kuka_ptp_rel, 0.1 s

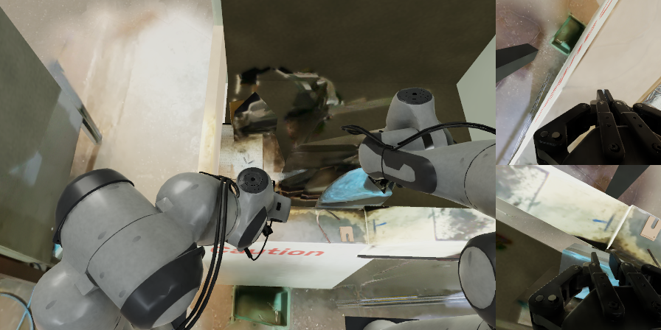R joints 7 -1 -6 -142 -10 130 -20, 413 -333 367, -20 -13 -97, -47 88 -2, 21. L joints -57 15 11 -150 -20 167 30, 327 28 251, 3 -5 -100, 85 53 0, 5. Camera -6 34 1321, 44 3 -90, 5 -100 -1

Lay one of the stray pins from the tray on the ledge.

R: GRIP(21.6)
L: PTP_REL {A1 -0.02, A2 -0.05, A3 0.02, A4 -0.02, A5 0.04, A6 -0.02, A7 -0.03}
L: GRIP(0.1)
